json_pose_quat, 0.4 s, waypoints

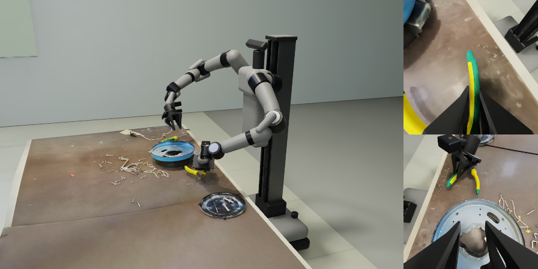R 410 -66 195, -12 71 -69, 99 16 0, 33. L 322 131 32, -37 -58 -73, -86 51 2, 13. Camera 923 1697 825, -33 -88 -34, -94 35 0
{"right": {"position": [0.410, -0.066, 0.195], "rotation": [0.299, -0.595, -0.702, -0.253], "gripper": 0.033}, "left": {"position": [0.322, 0.131, 0.032], "rotation": [0.327, 0.461, -0.806, 0.174], "gripper": 0.013}}

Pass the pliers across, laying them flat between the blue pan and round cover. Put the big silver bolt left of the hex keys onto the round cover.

{"right": {"position": [0.410, -0.067, 0.196], "rotation": [0.299, -0.595, -0.702, -0.254], "gripper": 0.034}, "left": {"position": [0.323, 0.132, 0.013], "rotation": [0.325, 0.459, -0.807, 0.177], "gripper": 0.000}}
